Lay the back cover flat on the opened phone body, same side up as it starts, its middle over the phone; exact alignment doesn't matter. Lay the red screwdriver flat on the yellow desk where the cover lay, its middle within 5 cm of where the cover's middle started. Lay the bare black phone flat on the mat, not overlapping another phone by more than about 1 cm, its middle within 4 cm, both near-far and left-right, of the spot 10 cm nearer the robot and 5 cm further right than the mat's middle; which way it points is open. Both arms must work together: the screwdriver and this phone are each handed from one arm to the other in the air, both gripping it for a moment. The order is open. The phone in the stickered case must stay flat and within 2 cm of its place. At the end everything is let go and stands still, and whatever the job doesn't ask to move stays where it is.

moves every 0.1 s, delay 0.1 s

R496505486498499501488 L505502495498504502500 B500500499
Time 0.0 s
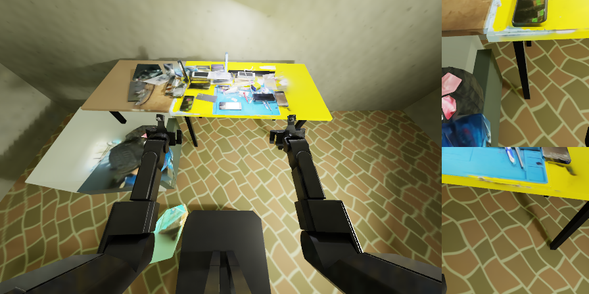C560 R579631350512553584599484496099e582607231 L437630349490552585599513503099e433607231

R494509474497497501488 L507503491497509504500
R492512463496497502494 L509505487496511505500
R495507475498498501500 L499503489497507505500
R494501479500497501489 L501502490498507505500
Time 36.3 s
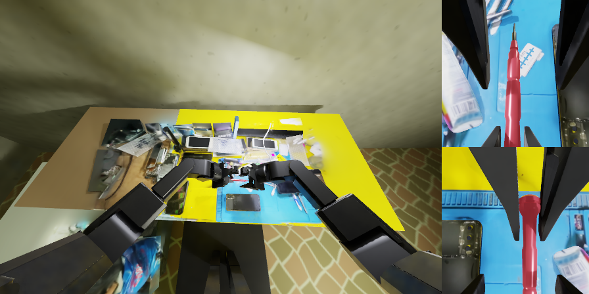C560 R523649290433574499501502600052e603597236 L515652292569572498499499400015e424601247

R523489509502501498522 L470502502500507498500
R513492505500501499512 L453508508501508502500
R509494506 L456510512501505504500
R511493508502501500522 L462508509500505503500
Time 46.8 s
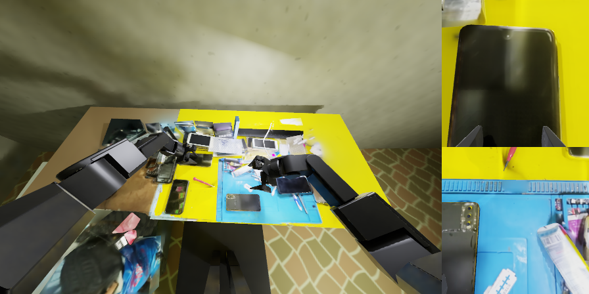C560 R533642293433575501502501600098e610592236 L467667324565576496494500400040e414580277

L496510495
L496511495
L496513495499500503500
L496513494499500503500
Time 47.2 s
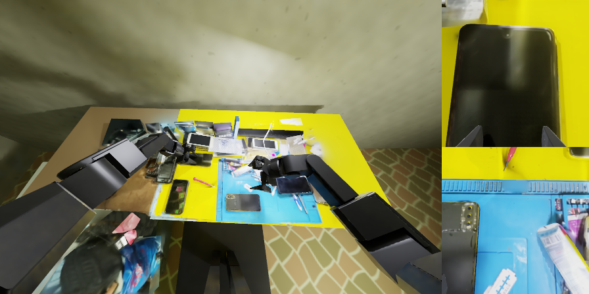C560 R533642293433575501502501600099e610592236 L467667325566575496494501400040e414579277

L495511492498500503500
L495511487498501503500
L495511483498501503500
L494511479498501503500
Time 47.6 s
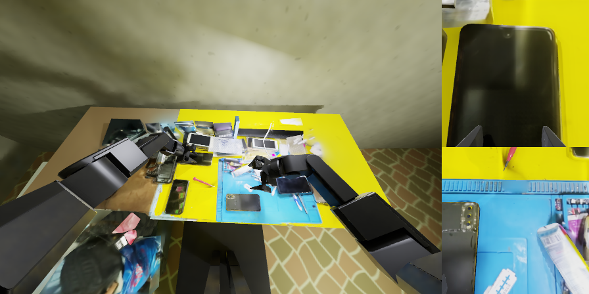C560 R533642293433575501502501600099e610592236 L468667325565576497494501400040e414579277

L495511475
L493512472497500501500
L492512473497500501500
L491506476497500502500
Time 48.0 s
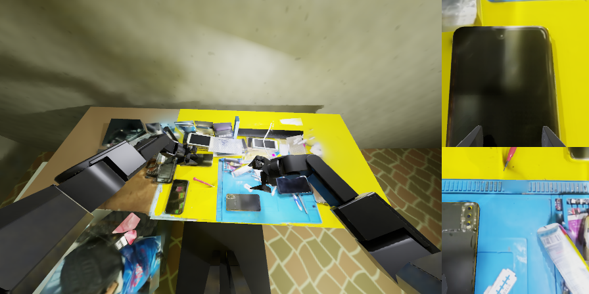C560 R533642293433575501502501600099e610592236 L469667323565576497493502400040e413580275

L490500481497500502500
L490494485
L492489492
L491488499500500500516
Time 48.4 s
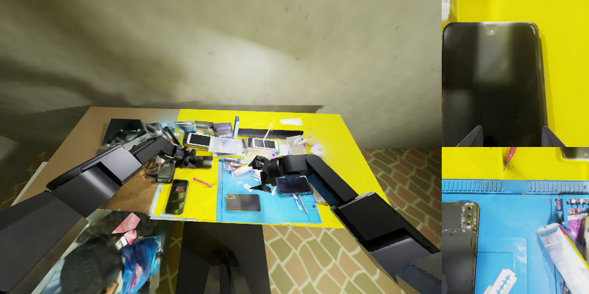C560 R533642293433575501502501600099e610592236 L467666318564577495493499400040e410581271

L488492500500500500516
L484496503500499501530
L483497504500499501522
L484496506500500501512
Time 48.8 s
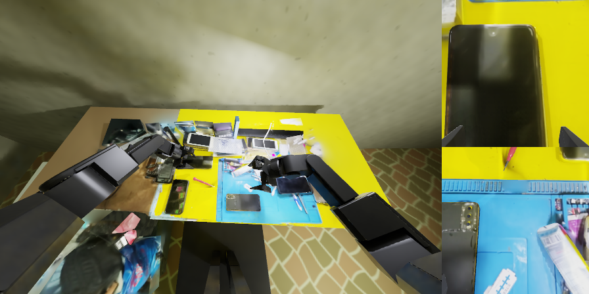C560 R533642293433575501502501600099e610592236 L466663318565576495493499400069e408580271

L486497506
L484499505500499502521
L483501502500499502521
L481500504500499503512
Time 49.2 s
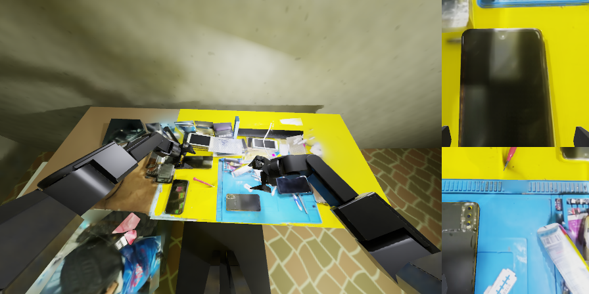C560 R533642293433575501502501600099e610592236 L465661320566575495493499400089e407579272

L481499505
L484499504
L487501501
L489501500
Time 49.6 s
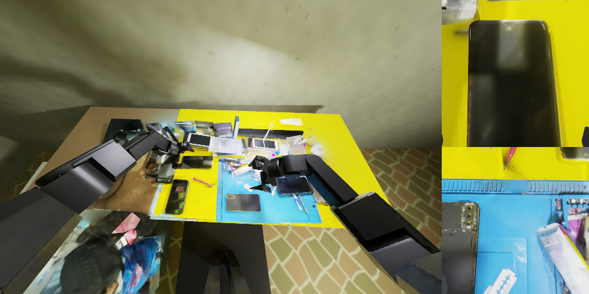C560 R533642293433575501502501600099e610592236 L463661322565576495493500400095e407578273

L489501500
L489501500
L489501500
L491501500
L495500500
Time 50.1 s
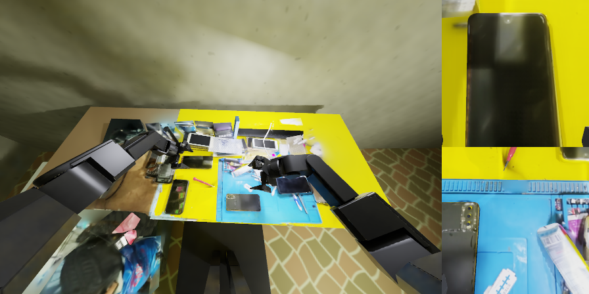C560 R533642293433575501502501600099e610592236 L461661321564576495494499400095e406577273

hold
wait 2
L497506499500497500500
L495512499500495500500
L494516495499494500500
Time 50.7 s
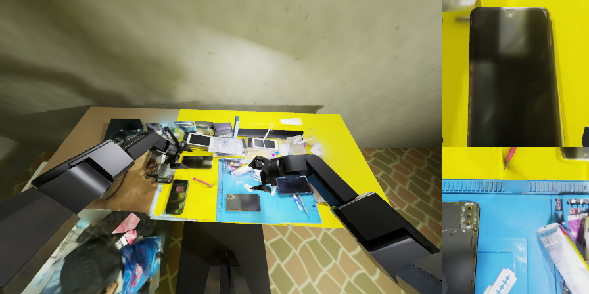C560 R533642293433575501502501600099e610592236 L459662322564577497495500400095e406577272

L497515494498496500500
L502515491498498499500
L505514492
L507514491
